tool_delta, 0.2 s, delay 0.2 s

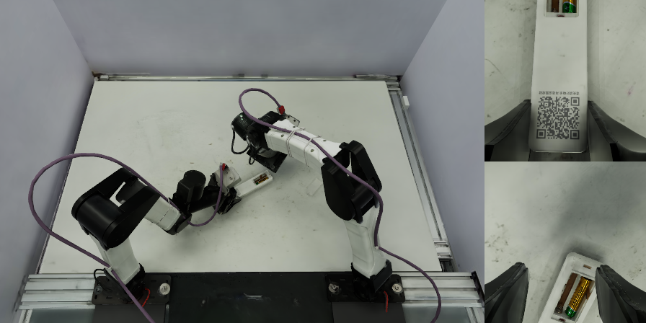R 74 882 521, 29 87 40, 78 3 -62, 44. L -27 927 433, 77 41 49, 54 -1 -84, 36. Camera 945, 0 86 51, 100 1 0

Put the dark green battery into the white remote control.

R548476490522541485501 L500500500500500500464
